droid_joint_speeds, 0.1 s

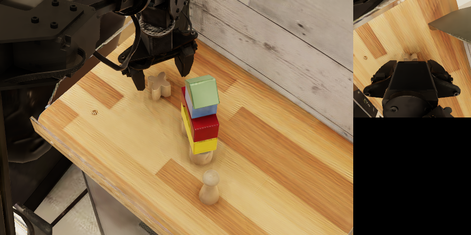R joints 19 21 15 2 52 -45, 328 102 43, 1 0 -100, 88 -47 0, 50. Camera 15 -179 637, 40 32 -86, 63 -78 0

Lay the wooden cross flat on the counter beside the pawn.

[-0.02, 0.16, 0.04, 0.03, -0.19, -0.05, 0.00]
